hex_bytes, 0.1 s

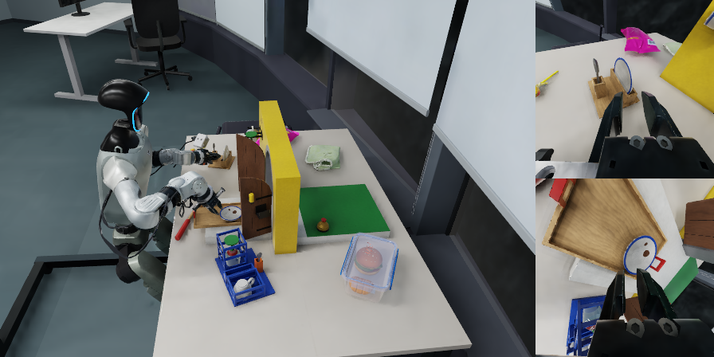R -164 817 1001, 33 89 32, 65 -46 60, 13. L -214 836 1379, 62 36 70, 78 -16 -61, 24. Camera 909, 0 57 82, 100 0 0

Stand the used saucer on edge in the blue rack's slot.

7F97E882F8048037DAD88800800800800800800B5B
